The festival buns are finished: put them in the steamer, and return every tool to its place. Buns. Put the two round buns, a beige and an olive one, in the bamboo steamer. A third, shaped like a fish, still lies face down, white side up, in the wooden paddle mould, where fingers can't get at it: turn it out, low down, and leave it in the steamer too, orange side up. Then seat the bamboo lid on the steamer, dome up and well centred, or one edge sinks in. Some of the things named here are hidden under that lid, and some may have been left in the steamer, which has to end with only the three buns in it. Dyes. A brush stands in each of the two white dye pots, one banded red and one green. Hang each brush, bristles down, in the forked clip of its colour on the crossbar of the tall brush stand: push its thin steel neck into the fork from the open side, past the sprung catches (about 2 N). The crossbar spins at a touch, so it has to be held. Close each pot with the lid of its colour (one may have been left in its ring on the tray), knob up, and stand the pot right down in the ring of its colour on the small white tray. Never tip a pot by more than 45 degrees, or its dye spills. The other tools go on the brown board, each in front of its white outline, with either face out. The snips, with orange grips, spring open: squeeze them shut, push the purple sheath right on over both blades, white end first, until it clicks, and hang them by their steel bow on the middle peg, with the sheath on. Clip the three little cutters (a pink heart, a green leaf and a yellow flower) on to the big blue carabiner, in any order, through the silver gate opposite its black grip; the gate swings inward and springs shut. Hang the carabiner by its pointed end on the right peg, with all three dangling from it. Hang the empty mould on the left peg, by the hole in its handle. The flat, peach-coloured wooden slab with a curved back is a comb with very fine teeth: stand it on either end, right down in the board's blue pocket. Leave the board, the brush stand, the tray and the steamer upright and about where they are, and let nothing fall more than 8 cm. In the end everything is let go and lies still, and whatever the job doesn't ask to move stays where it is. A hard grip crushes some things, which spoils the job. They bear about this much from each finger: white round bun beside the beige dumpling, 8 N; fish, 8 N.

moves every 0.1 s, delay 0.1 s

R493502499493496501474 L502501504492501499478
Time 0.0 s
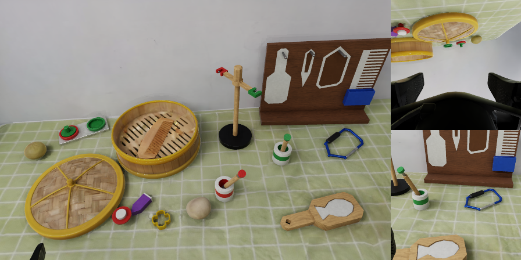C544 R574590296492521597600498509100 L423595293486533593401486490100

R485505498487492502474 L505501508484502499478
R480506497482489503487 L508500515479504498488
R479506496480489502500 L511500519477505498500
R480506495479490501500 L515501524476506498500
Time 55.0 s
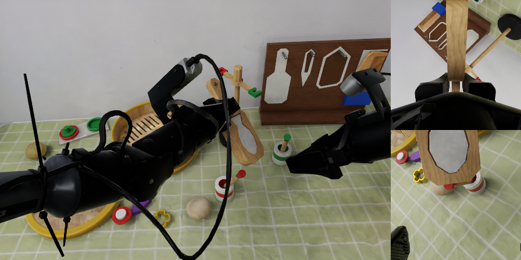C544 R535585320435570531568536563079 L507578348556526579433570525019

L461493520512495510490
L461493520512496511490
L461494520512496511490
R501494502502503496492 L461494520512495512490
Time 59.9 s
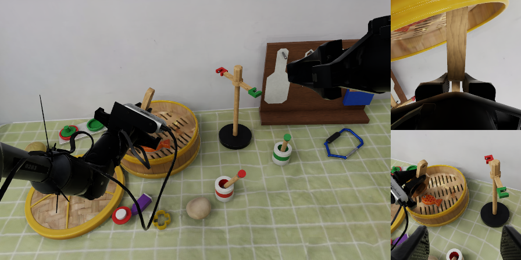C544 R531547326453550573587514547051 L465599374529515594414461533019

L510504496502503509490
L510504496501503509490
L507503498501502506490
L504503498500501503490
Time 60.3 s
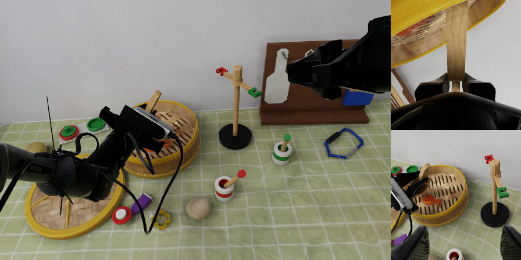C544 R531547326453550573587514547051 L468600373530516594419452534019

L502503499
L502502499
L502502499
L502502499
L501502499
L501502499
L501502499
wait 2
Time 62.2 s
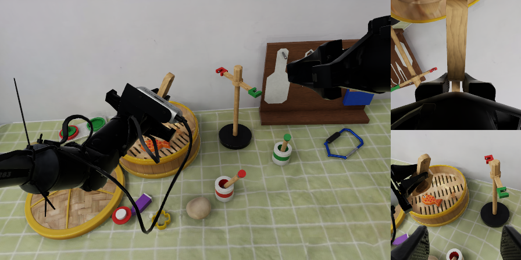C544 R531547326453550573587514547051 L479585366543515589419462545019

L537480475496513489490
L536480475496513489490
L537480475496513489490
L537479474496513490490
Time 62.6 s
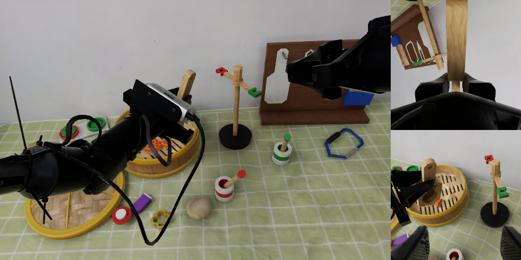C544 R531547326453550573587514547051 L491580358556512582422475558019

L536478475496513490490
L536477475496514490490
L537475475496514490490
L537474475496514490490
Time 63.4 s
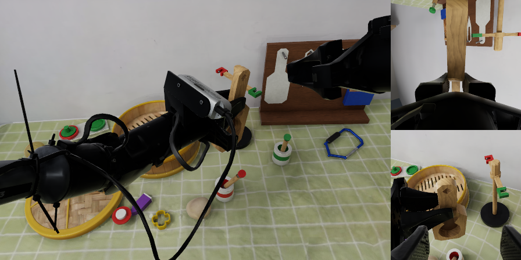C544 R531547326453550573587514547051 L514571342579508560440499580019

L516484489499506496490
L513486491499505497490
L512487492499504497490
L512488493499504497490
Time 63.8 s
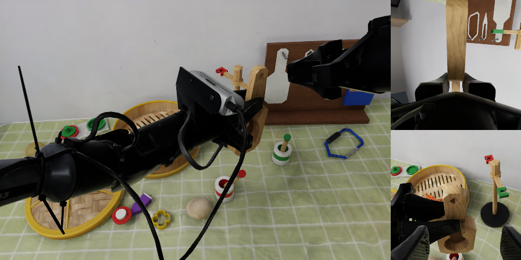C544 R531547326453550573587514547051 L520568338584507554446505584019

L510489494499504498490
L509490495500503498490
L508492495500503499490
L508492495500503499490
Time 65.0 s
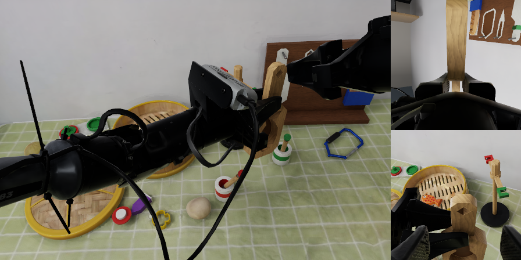C544 R531547326453550573587514547051 L525565335588505548452509587019

hold
hold
hold
hold
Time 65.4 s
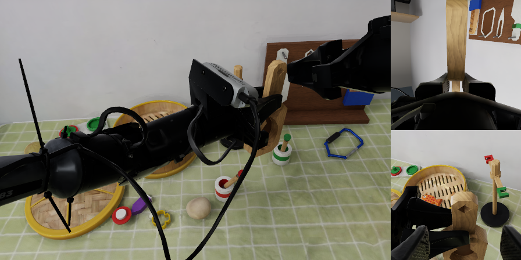C544 R531547326453550573587514547051 L525565335587505548452509587019

R496505507499501500500
R491510514498501499500
R492509513
R492508514498501500500
R492504514
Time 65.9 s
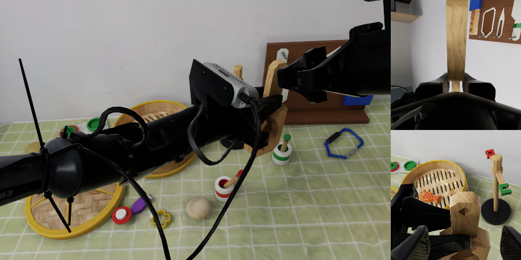C544 R529551329454553571587515546051 L525565335588505548452509587019

R492504515
R492503513500501501500
R494501510
R495500508
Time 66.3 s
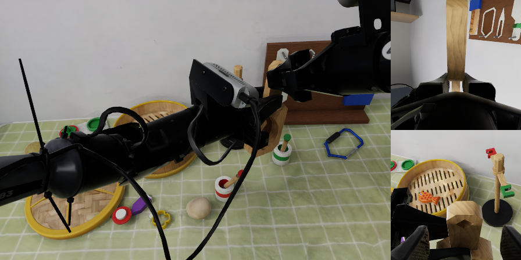C544 R527554332454554570588515546051 L525565335588505548452509587019

R496500508
R495500509
R495500509
R496500508
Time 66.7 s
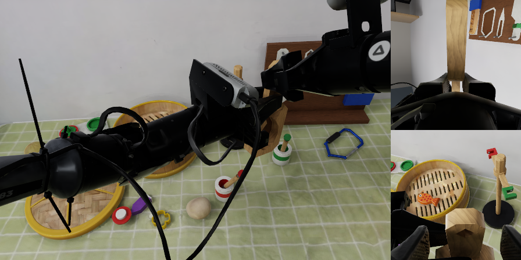C544 R525556334454554570588515545051 L525565335588505548452509587019

R497498506
R498497504
R499496503
R499496502
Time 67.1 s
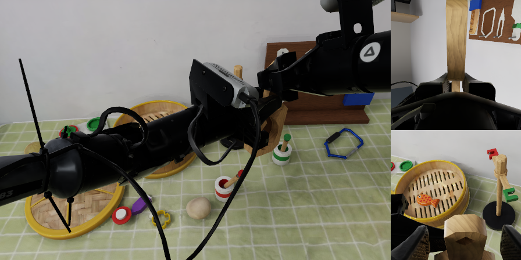C544 R525556336454554570588515545051 L525565335588505548452509587019

R499496502501500500491
R499496502501500500491
R500497502500500500489
R500499501500500500493
hold
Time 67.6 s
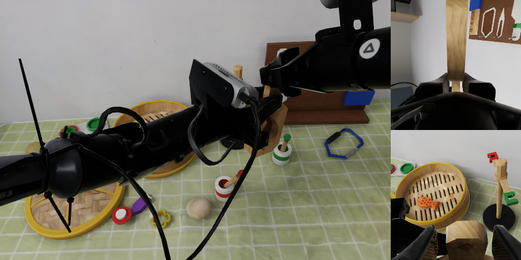C544 R524555336454553571588515546038 L525565335588505548452509587019

hold
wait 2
R501501500499501500491
R501500500499501500491
R500500500500500500482
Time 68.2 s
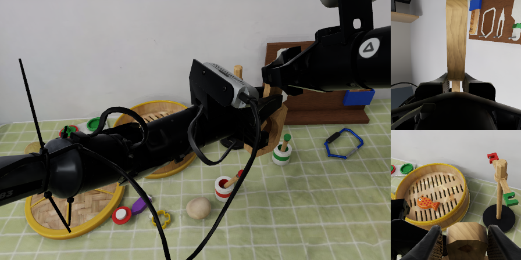C544 R524555336454553571588515545030 L525565335588505548452509587019

R500500500500500500483
R500500499500500500484
R500500500500500500491
R500500500500500500491
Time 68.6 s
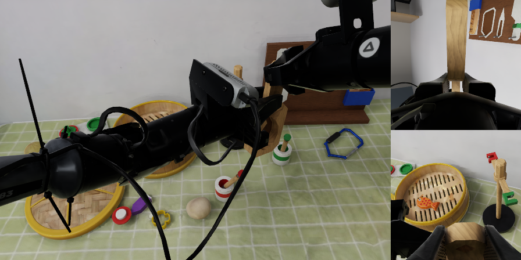C544 R525555336454553571588516545026 L525565335588505548452509587019

R500500500500500500491
hold
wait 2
L500500500500500500522
L500500500500500500522
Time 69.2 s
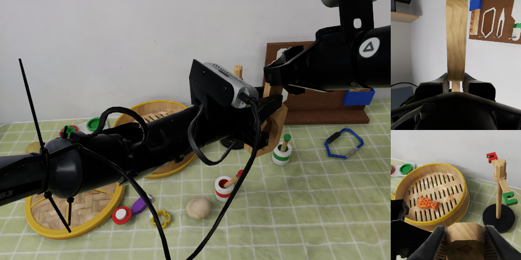C544 R525555336454554571588516545026 L525565335588505548452509587022

L500500500500500500515
hold
hold
hold
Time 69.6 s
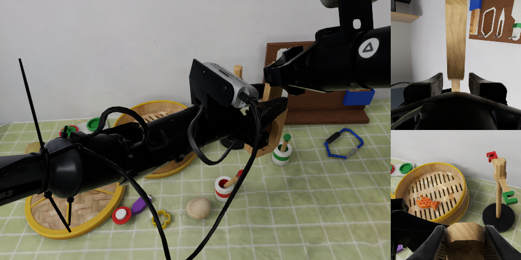C544 R525556336454554571588515545026 L525564335588505548452509587040

hold
R510499511501505500490 L487500493
R520499523501510499490 L474500486
R517499521501509499490 L477501487
R521497526502511499490 L478504490500498501536
R525496529503513499490 L478507492499495503536
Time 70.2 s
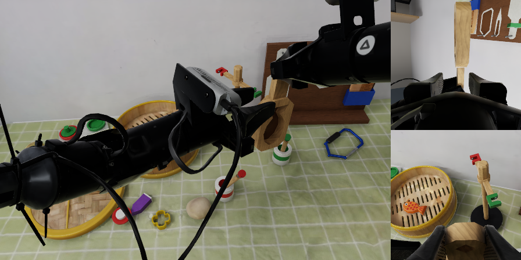C544 R528557341461555574591514538026 L520564332587505548451508587046

R530496535503515499490 L475509491499493504523
R524496528503512500490 L479508496499494504505
R523497529503512500490 L482516501497492506500
R524499532503512499490 L483524503495491509500
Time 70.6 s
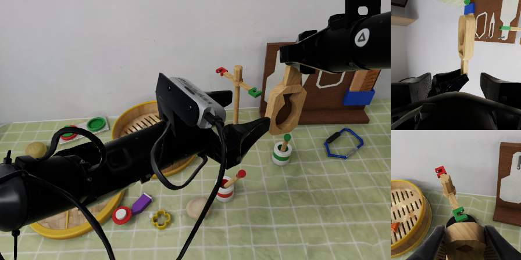C544 R536557350473555579596512525026 L514565329585508552447507585076

R527500537504514499490 L483531503494489511500
R521499529504511499490 L487526502495491509500
R516506529503510498490 L488526501495492509500
R513512531502509498490 L487528501494492510500
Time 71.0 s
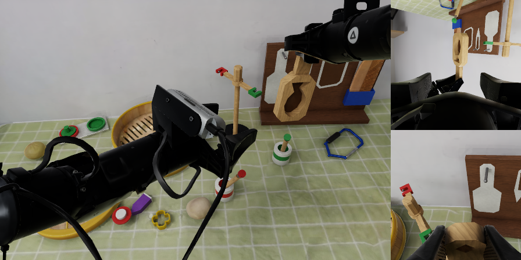C544 R544559360485554583599510512026 L510572330578518559439504579076

R513518535502510497490 L485532501493491512500
R511514527501508498490 L487526501494493509500
R506517524501506497490 L487526500493493510500
R502521524501505497490 L487528500492493510500
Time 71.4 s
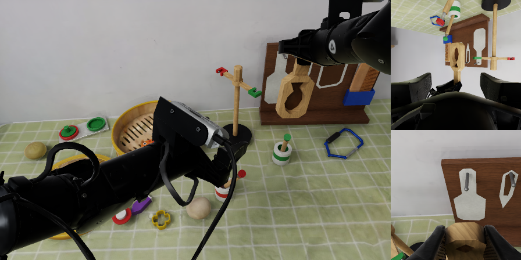C544 R547567369495555584600507502026 L506579330571529564433502574075

R500527527501505496490 L485532499491493512500
R499521521501504497490 L488526499493495510500
R497520522501503497490 L487530499492495511500
R495521524502502498490 L486534499490494512500
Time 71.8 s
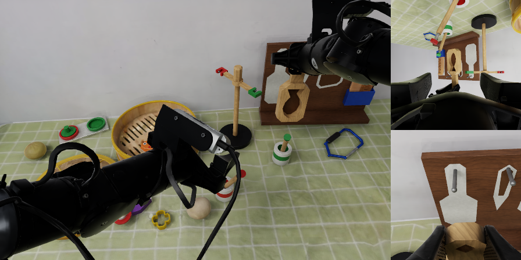C544 R548576377502556583600502496026 L503586330563541566428499569076

R495522524502502498490 L485536499489494512500
R497516526 L483542500486494514500
R498507527 L482543500484494515500
R500498520 L486533500487495512500
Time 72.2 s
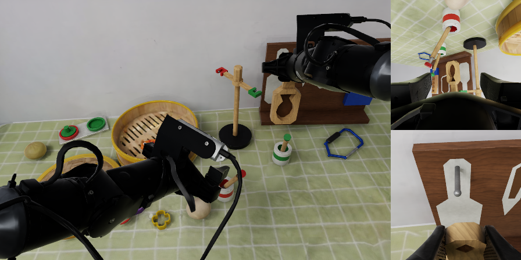C544 R546585385505555583600500494026 L499596330553556564424497565076

R501495511 L486531500487495511500
R503495504 L487529501488496509500
R503496502 L487529501488496509500
R503496502 L488525500490496507500
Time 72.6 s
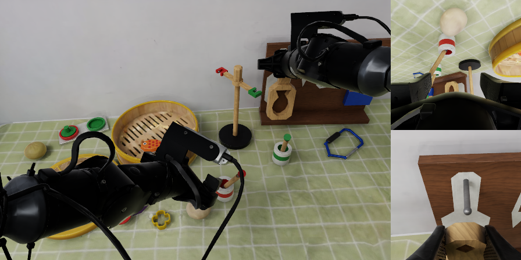C544 R545585388504555584600500494026 L495604330543569558422497562076

R503496501 L490521500491497506500
R503497501 L491518500492497504500
R502498501 L492516500492498504500
R501498500 L493516500493498504500
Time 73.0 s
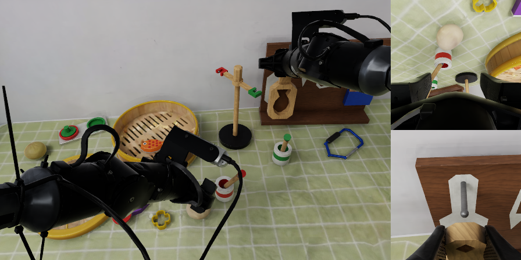C544 R546585388505555584600500494026 L493609330538576553420498560076

L493515500493498504500
L493515500493498503500
L492514500494498503500
L494511499495499503500
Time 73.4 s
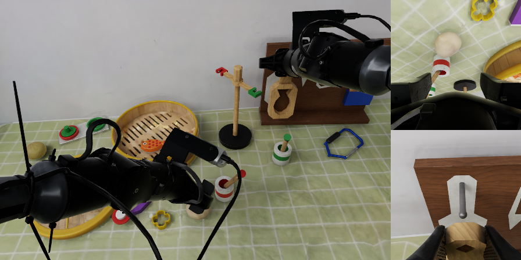C544 R546584389505554584600500494026 L492612330535580549420499560076

L496508499497499502500
L497507499
L497506500
L497506500
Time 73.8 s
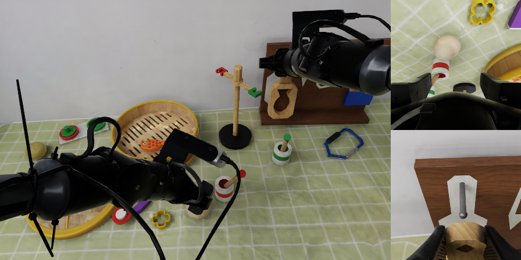C544 R546584389505554584600500494026 L491613330534581548419499559076

L497506500
L497505500
L498503500
L498502499
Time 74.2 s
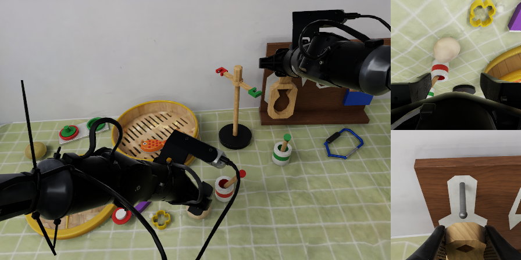C544 R546584389505554584600500494026 L491614330534582547419499559076

hold
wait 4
R500500502
R500500504
R500500505
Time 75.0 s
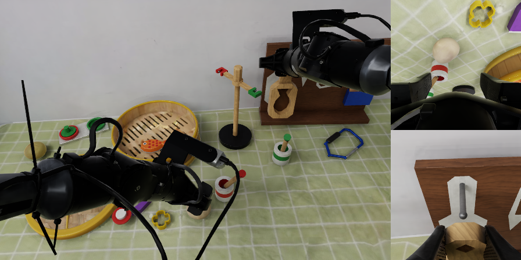C544 R546584389505554584600500494026 L490615330533582547419499559076

R500500507
R501503507
R501506507
R502508506
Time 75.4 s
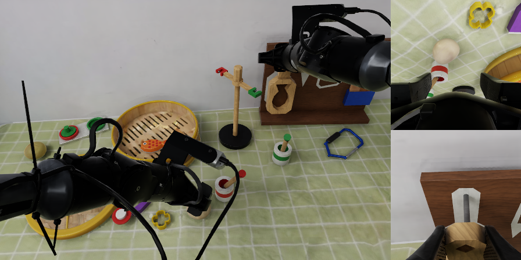C544 R545582390504553585600501495026 L490615330533582547419499559076

R502508506
R502507506
R503507506
R503507506
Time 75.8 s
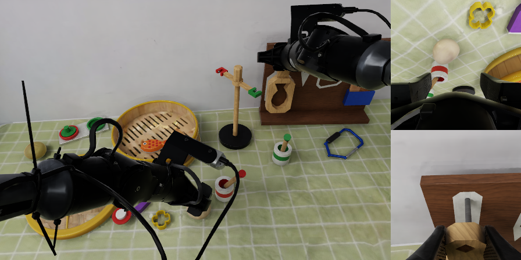C544 R545582391504553585600501495026 L490615330533582547419499559076

R503507507
R503508508
R503509510
R503509510
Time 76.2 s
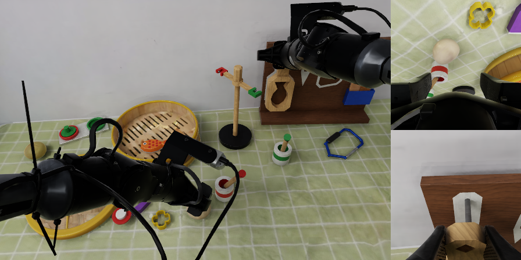C544 R545582393504553585600501495026 L490615330533582547419499559076

R503510511
R503513509
R503515509
R503514506
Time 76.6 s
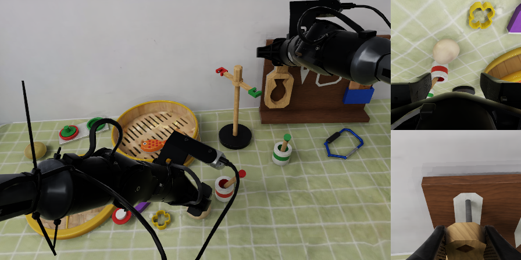C544 R545582395504553585600501495026 L490615330533582547419499559076

R503513505
R503511503
R503509503
R502509503
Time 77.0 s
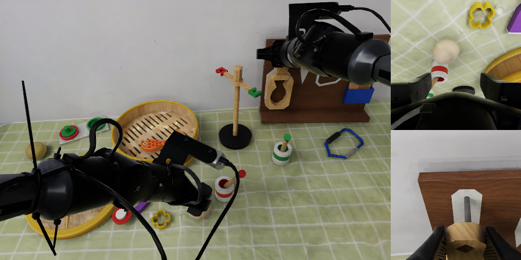C544 R546584396504553585600501495026 L490615330533582547419499559076

R501508502
R500502502
hold
hold
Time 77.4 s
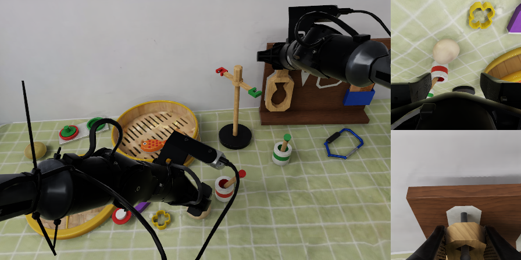C544 R546585397505554584600500494026 L490615330533582547419499559076

hold
hold
hold
R500500500500500500517
R500500500500500500517
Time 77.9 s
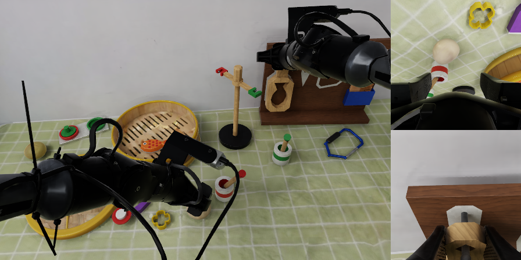C544 R546586397505554584600500494028 L490615330533582547419499559076

R500500500500500500512
hold
hold
hold
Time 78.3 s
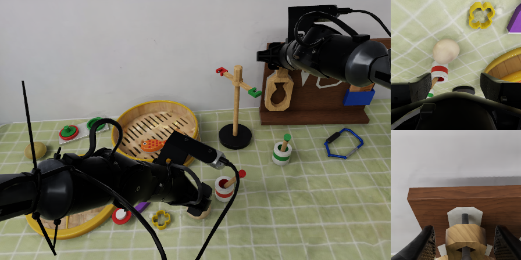C544 R546585397504554584600500494042 L490615330533582547419499559076

hold
R499494487 L503509492497502501500
R499486475 L506518484495504503500
R491481467498497499500 L506528487493504505500
R482478464497493499500 L507535492491503506500
R478481467496491498500 L506533497491501506500
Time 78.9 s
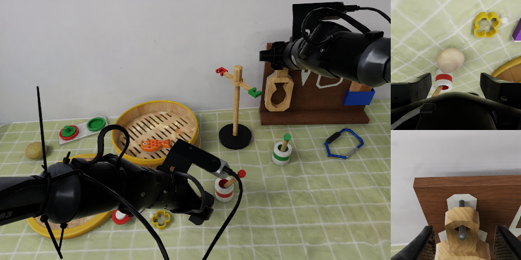C544 R546581391503555584600500496042 L491620327531585542421499561076

R472488470494487498500 L507526502495501504500
R467493473493484498500 L508520504
R472497479494486498500 L506514504
R473498481494486499500 L506506505
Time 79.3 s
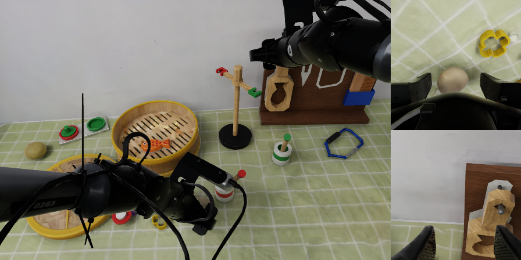C544 R536577383492559580599499511042 L491629326527590535421500561076

R475498483495487499500 L506501505
R476496484496487499500 L506499505
R479495486498489500500 L506499504
R482495488498491500500 L506499504
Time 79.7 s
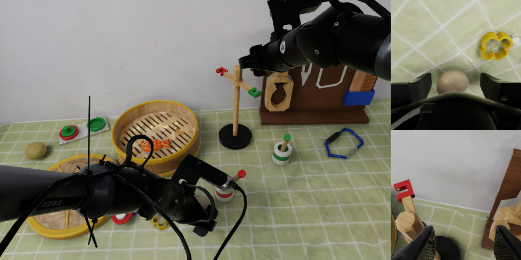C544 R529577378481563575597499525042 L491630326527590535421499561076

R485495489499493500500 L506499504
R486496490499493500500 L505499504
R488496491499494500500 L503499502
R488496492499494501500 L501500501
